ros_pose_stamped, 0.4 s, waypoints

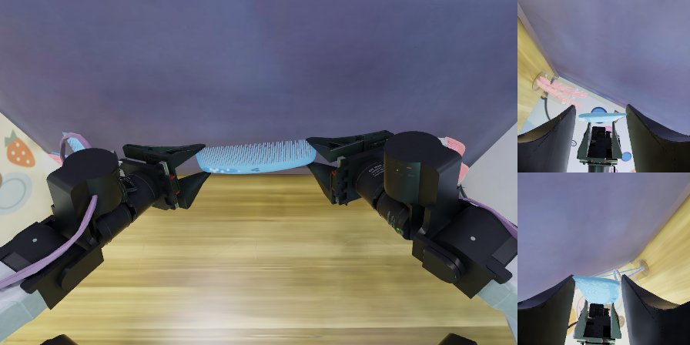R 309 -94 282, 86 34 -39, -38 -11 -92, 45. L 305 102 263, 82 -45 -35, 43 10 90, 49. Camera 1 3 717, 53 0 -85, 0 -100 0
right_pose: {position: {x: 0.3091, y: -0.0937, z: 0.2819}, orientation: {x: -0.681, y: 0.482, z: -0.302, w: 0.461}}
right_gripper: {position: 0.0450}
left_pose: {position: {x: 0.3054, y: 0.1018, z: 0.2630}, orientation: {x: 0.636, y: 0.520, z: 0.214, w: 0.528}}
left_gripper: {position: 0.0491}

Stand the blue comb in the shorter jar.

right_pose: {position: {x: 0.3092, y: -0.0939, z: 0.2815}, orientation: {x: -0.681, y: 0.482, z: -0.301, w: 0.462}}
right_gripper: {position: 0.0366}
left_pose: {position: {x: 0.3054, y: 0.1018, z: 0.2630}, orientation: {x: 0.636, y: 0.519, z: 0.216, w: 0.529}}
left_gripper: {position: 0.0363}
